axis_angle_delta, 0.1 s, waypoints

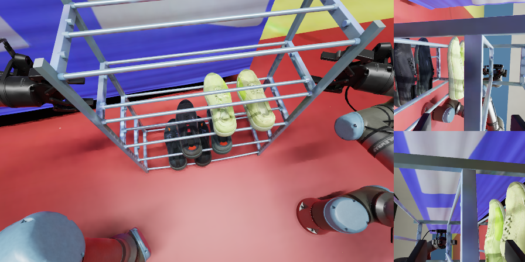R 412 -346 526, 57 82 -12, -1 -14 -99, 87. L 478 278 519, -4 -97 -24, -1 -24 97, 87. Camera 110 68 928, 42 -10 -90, -23 -97 0

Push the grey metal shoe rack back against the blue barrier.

right position: 2.2 2.5 0.8; rotation: 0.06 0.97 0.24 0.2; gripper: 8.8
left position: 0.0 -3.1 0.8; rotation: 0.40 -0.70 -0.59 0.1; gripper: 8.8
